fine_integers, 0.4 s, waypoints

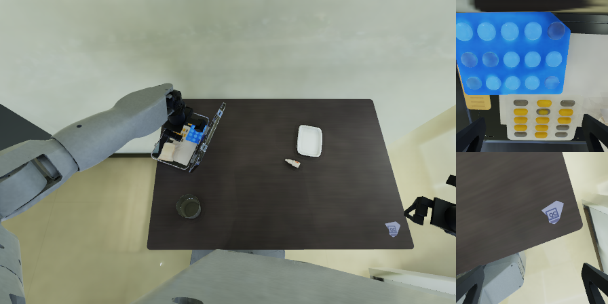R 279 -448 205, 9 -2 -100, -25 -97 0, 89. L 538 301 30, -1 -1 -100, -98 19 1, 88. Base. Head 8 69. Camera 153 67 826, 37 5 -93, 13 -99 0
27865,-44827,20534,31018,-3996,1386,8883,53754,30080,2986,19876,-24205,14,8799,0,0,0,1361,11970

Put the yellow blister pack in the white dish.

27865,-44830,20518,31009,-3988,1400,8882,53002,30134,2893,19874,-24223,5,9000,-1,4,1,1360,11967
